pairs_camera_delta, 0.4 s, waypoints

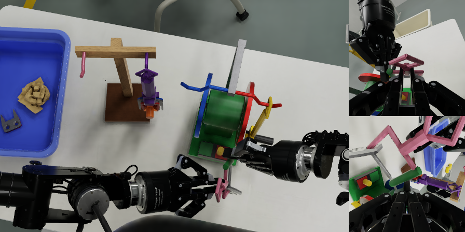R 114 77 853, -75 -4 66, -56 -49 -66, 0. L 84 136 809, 91 -2 42, -5 99 14, 14. Camera 1034, 0 -36 -93

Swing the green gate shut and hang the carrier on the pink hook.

R: position x=+0 y=+9 z=+4 rotation rx=-0.1 ry=+0.0 rz=+0.0 | L: position x=+0 y=+0 z=+0 rotation rx=+0.0 ry=+0.1 rz=+0.0 grip=-14
